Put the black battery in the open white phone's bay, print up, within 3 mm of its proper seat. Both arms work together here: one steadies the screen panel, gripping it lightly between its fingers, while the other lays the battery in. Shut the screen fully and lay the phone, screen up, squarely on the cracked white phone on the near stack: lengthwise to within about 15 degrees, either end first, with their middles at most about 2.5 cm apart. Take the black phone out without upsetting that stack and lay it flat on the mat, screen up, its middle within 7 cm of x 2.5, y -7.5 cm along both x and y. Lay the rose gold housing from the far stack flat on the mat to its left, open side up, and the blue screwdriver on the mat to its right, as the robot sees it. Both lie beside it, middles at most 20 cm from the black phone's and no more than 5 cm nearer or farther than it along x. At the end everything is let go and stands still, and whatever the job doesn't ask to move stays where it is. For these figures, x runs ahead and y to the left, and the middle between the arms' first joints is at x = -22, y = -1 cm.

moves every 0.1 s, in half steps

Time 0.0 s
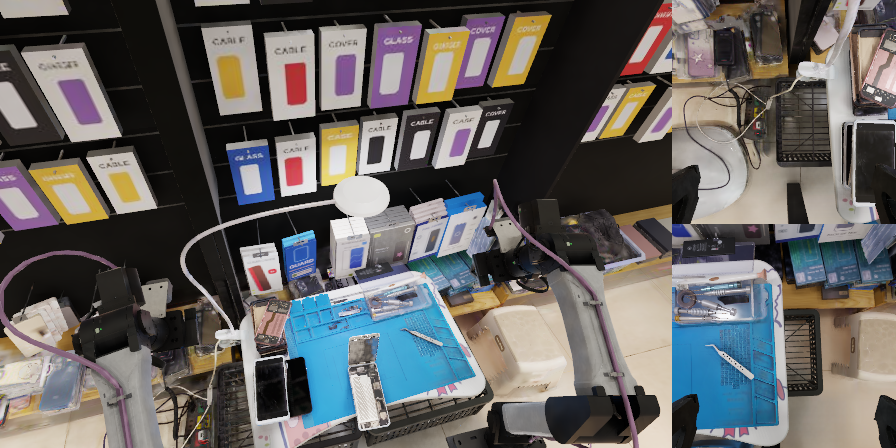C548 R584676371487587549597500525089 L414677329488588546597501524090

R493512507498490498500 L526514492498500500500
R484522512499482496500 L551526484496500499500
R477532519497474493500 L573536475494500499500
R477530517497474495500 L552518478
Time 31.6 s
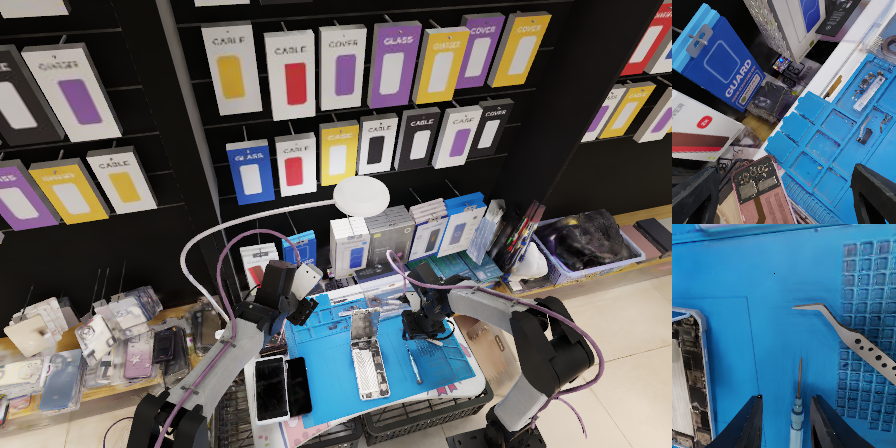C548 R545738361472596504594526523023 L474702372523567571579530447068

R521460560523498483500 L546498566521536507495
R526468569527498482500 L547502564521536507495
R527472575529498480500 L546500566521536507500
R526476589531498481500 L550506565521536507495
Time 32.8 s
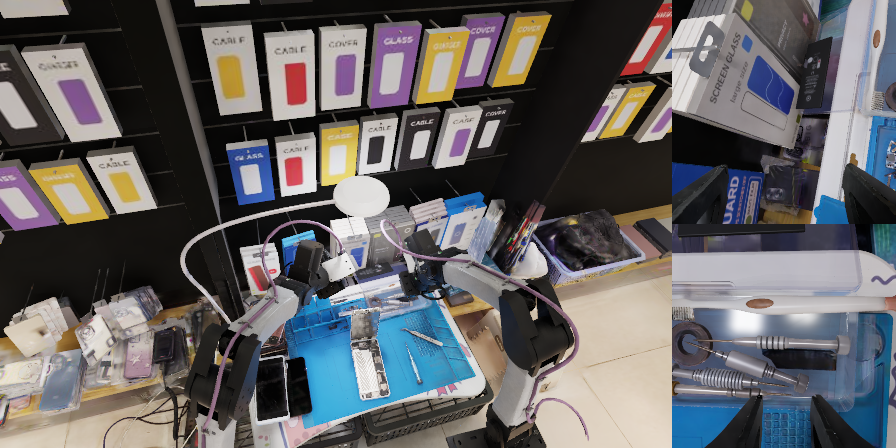C548 R549730394485593534595504530023 L497713398546558568547549426059

R506516592515500496500 L577528539515526504500
R509516570513500496500 L559530524510522504500
R507516570512500498500 L560534520510522504500
R504516574512500498500 L561530524510522504495
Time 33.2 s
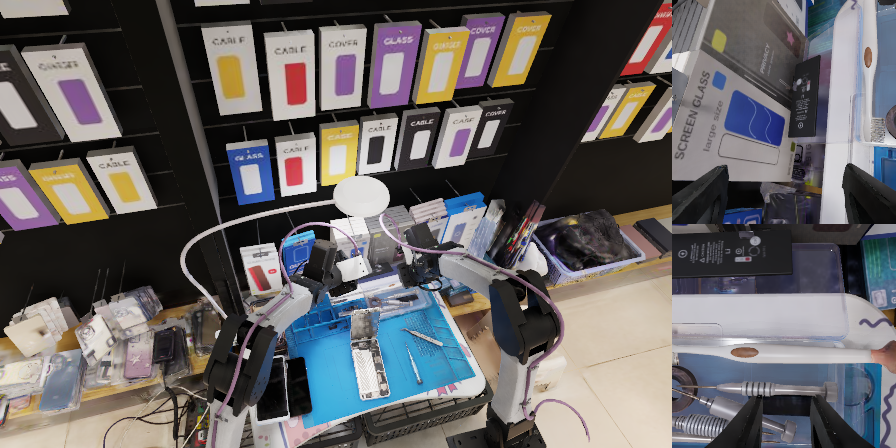C548 R549732403485591538595503530023 L506718402551556565539552424058

R505518586512500498500 L572528532512522504500
R505518572511500498500 L559528522510520504500
R507514546507500497500 L553530512508518503500
R506510525 L543528513506516503500
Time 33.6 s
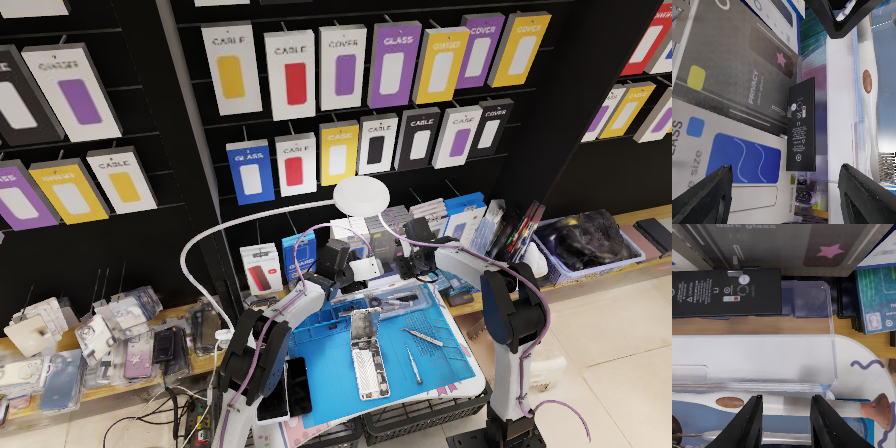C548 R548734411485590541595502530023 L515722406555555563532556424055

R507506521 L540522516508514501500
R507510519 L534522514506514501500
R507510519 L531522507504512503500
R507510517 L529520507504512503500
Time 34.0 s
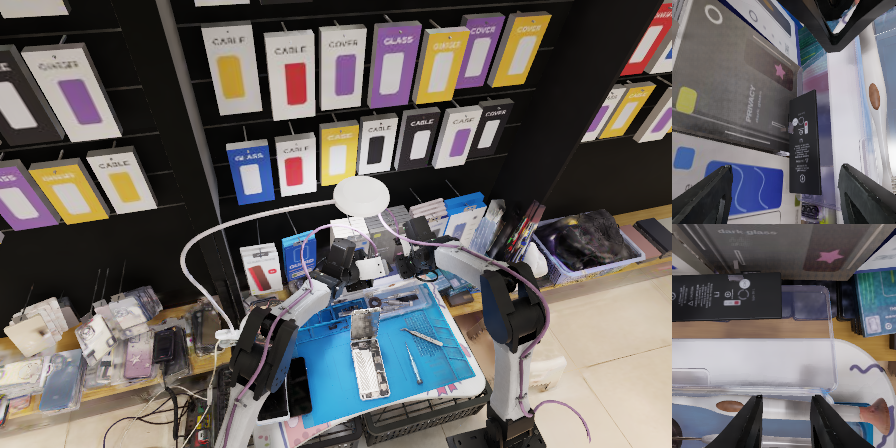C548 R548734412485590542595502530023 L520724409557553563529559424055

R508510515 L526520504502510502500
R507506509 L522522501500510502500
R503500507 L520526501500510502500
R501498504 L520528499500510502500
